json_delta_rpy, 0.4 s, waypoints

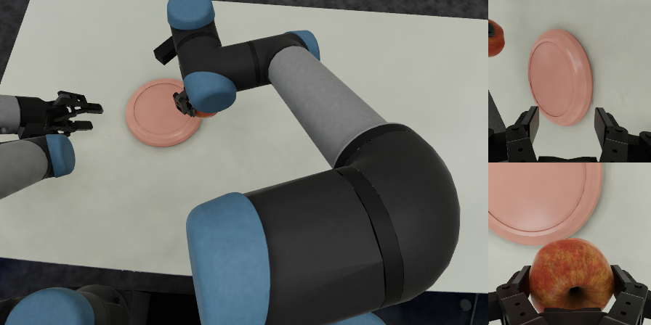R 489 58 113, 0 0 -100, 77 -63 0, 71. L 427 309 114, 37 -65 -67, -33 58 -75, 52. Camera 41 -49 890, 36 1 -93, 6 -100 2

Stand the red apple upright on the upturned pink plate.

{"right": {"position": {"x": 15.7, "y": 109.9, "z": -18.0}, "rotation": {"roll": 0.1, "pitch": -0.1, "yaw": 0.0}, "grip": 0.37}, "left": {"position": {"x": 0.2, "y": 0.0, "z": 0.1}, "rotation": {"roll": 0.1, "pitch": -0.1, "yaw": 0.0}}}
